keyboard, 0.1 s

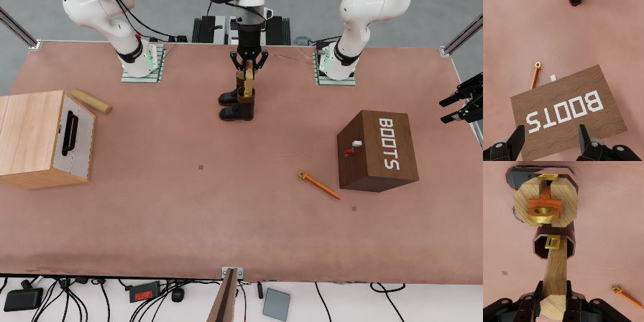R 28 655 563, 2 91 -41, 100 1 6, 28. L 575 522 326, -40 92 -3, 39 20 90, 65. Camera 936, 0 95 32, 100 0 0

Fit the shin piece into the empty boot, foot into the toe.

R> f5 x28 L> x1
